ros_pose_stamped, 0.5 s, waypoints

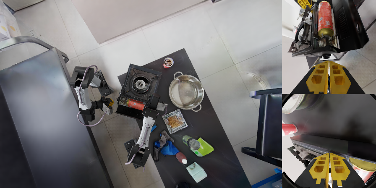R 304 8 95, 31 31 -90, -60 -67 -43, 0. L 26 122 79, 76 -16 -63, -59 -58 -57, 0. Camera 180 -14 1217, 6 9 -99, 90 -44 1
right_pose: {position: {x: 0.3041, y: 0.0080, z: 0.0951}, orientation: {x: -0.910, y: 0.349, z: -0.089, w: 0.204}}
right_gripper: {position: 0.0000}
left_pose: {position: {x: 0.0265, y: 0.1221, z: 0.0787}, orientation: {x: -0.785, y: 0.443, z: -0.413, w: 0.128}}
left_gripper: {position: 0.0000}

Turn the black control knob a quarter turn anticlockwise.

right_pose: {position: {x: 0.3042, y: 0.0082, z: 0.0953}, orientation: {x: -0.910, y: 0.350, z: -0.089, w: 0.204}}
left_pose: {position: {x: 0.0426, y: 0.1250, z: 0.0653}, orientation: {x: -0.780, y: 0.453, z: -0.409, w: 0.139}}
